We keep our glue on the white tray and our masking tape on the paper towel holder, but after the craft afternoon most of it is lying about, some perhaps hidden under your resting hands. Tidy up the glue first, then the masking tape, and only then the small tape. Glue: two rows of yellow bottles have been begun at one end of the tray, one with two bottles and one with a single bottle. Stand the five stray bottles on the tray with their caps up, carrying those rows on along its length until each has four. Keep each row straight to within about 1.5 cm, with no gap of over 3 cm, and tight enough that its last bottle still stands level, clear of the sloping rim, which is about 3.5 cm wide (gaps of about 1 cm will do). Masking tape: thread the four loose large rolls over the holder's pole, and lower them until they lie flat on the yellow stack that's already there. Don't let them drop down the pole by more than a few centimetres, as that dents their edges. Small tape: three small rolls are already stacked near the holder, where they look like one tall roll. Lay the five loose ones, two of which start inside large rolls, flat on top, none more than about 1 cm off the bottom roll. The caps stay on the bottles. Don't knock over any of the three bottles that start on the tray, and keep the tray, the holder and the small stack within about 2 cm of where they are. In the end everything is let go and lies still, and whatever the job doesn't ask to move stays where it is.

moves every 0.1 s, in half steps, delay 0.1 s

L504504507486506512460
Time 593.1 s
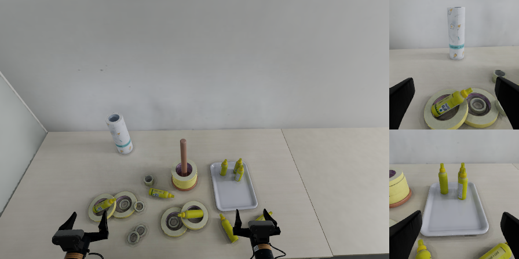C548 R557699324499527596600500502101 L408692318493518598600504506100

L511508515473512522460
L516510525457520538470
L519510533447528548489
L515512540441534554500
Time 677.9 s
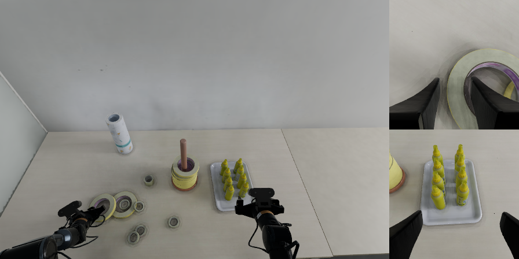C548 R559690332501564576600497501099 L388734334476576561582483554037

L505510504
L504506503
L503504501
L502504499
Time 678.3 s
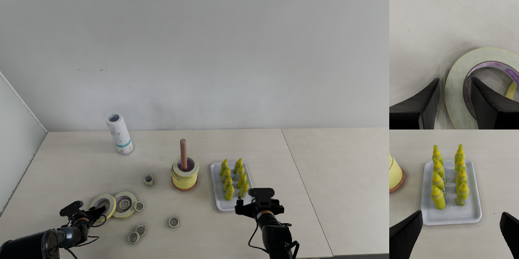C548 R559690332501564576600497501099 L388735334476575561583483554037

L502504499497500499463
L502504499497500499463
L502504499497500499476
L502504499497500499477
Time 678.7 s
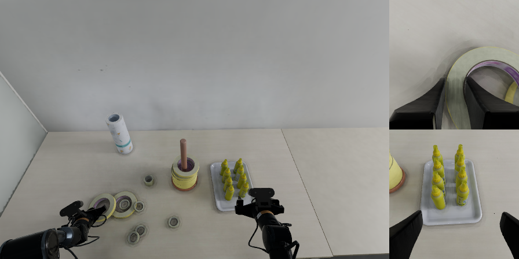C548 R559690332501564576600497501099 L389735334476575561582482554024

L502504499497500499477
hold
L502490499
L502478499
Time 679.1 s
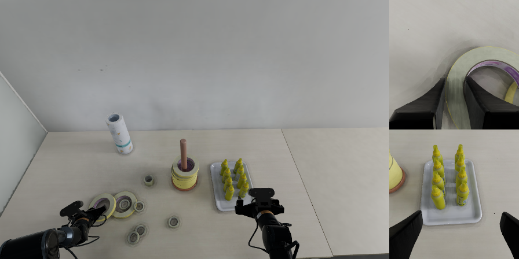C548 R559690332501564576600497501099 L389735334476576561582482554024

L502456499
L499434503
L524396526511516499490
L548368544516528496490
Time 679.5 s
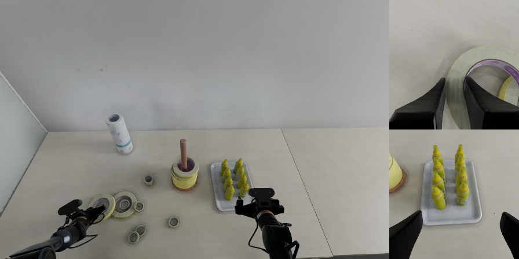C548 R559690332501564576600497501099 L390727333478578559583483553024

L574356559518538495490
L588356563517542497490
L597360563516544500490
L599360562515542503490
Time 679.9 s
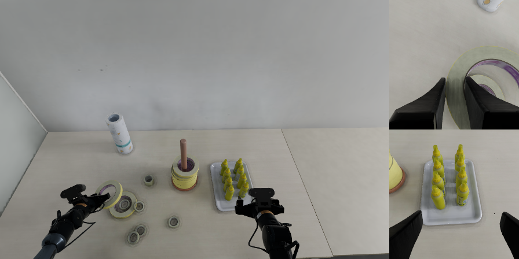C548 R559690332501564576600497501099 L404706344496574567592477530023

L600360561515540503490
L599358559517538502490
L601360558516536505490
L603364557514534504490
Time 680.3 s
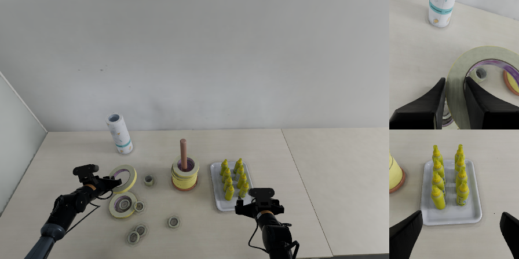C548 R559690332501564576600497501099 L422685354513569571597476506023

L605366556515532506490
L604366554515532506490
L600374552516530507490
L596378549516528507490
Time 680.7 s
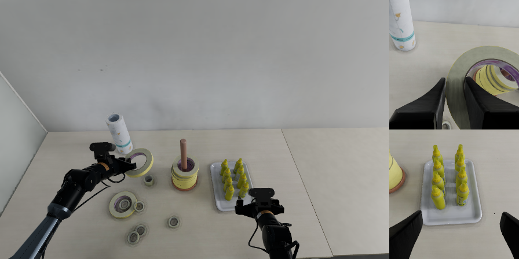C548 R559690332501564576600497501099 L441666363525566571597479485023

L592390545517524509490
L588400543517522509490
L585412542517520509490
L582420541517518509490
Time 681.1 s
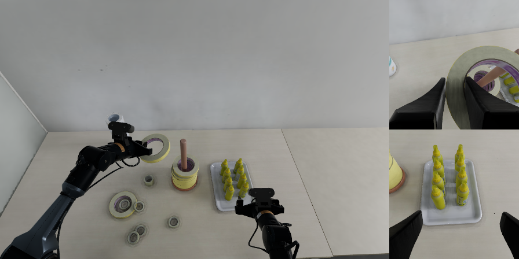C548 R559690332501564576600497501099 L457652371533564570594485469023

L581428542518516511490
L580434540518516511490
L574450539516514512490
L571464536514514513490
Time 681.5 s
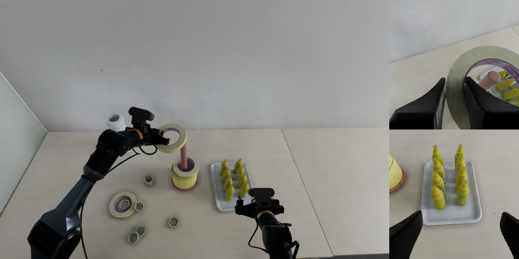C548 R559690332501564576600497501099 L473645379536562570591493459023

L548492528509508511490
L529514523503504510490
L507508512505500504490
L498490508507500501490
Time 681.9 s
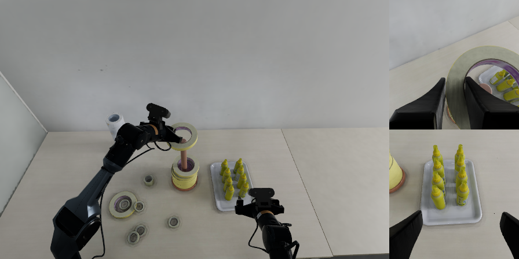C548 R559690332501564576600497501099 L480650382535566567589498455023

L493474504509500500490
L493468504511498499490
L493468504510498497490
L492468502510498497490
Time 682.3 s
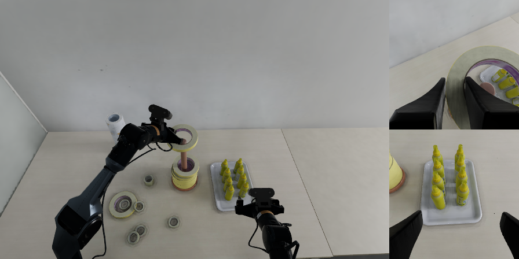C548 R559690332501564576600497501099 L480651383535566567589500454023

L494470501510498497490
L496474500507500496490
L497476499507500496490
L498484501
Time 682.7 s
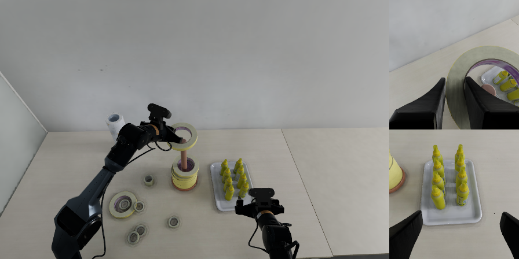C548 R559690332501564576600497501099 L480648383535564569589500454023

L500494500
hold
hold
L500504500
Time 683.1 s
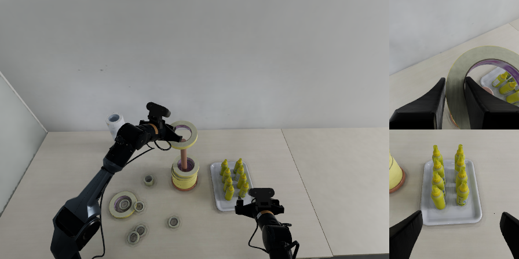C548 R559690332501564576600497501099 L480647383536562570589500454023

L500506500
L500504500
L500504500
L500504500
L500504500
L500504500
hold
L501530502491506505490
L501558502485512506490
L502592503483510507490
L502618503485506506490
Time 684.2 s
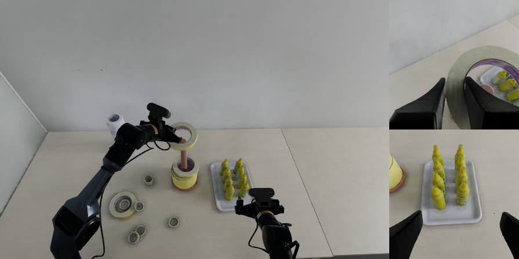C548 R559690332501564576600497501099 L480653383537566565587501450023

L505630504490502503490
L503628505496500500490
L504624507497500499490
L504624507
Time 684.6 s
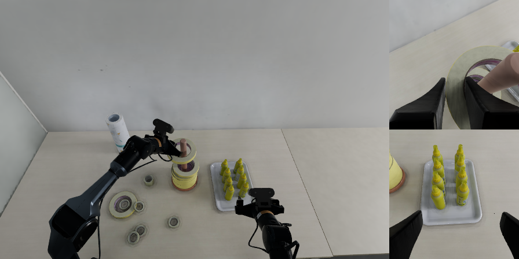C548 R559690332501564576600497501099 L480677382535572560586501450023

L504610507499500498490
L507602508
L509584511
L510568510
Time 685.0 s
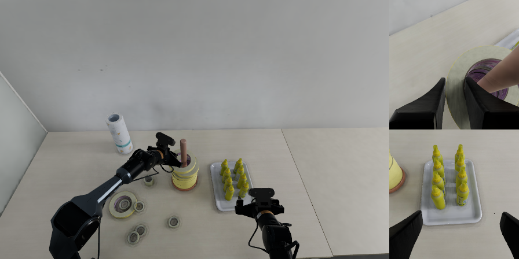C548 R559690332501564576600497501099 L480694383535572560586501449023

L509548509
L506536506
L504522503
L503514501
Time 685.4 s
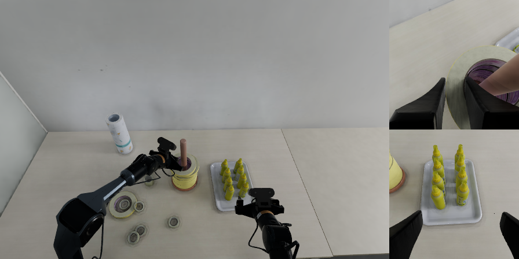C548 R559690332501564576600497501099 L480700384535572560586501449023

L503510501
L501508502
L501508502497498499514
L501510502497498499513
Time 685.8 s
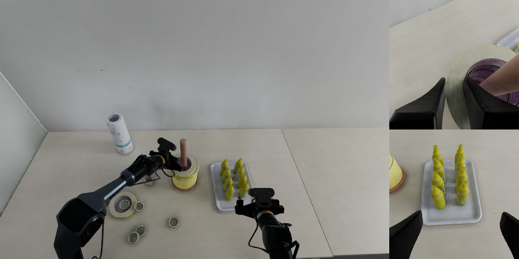C548 R559690332501564576600497501099 L480700384535572560586501449024

L503508501497498499510
L501508502
L500506500
hold
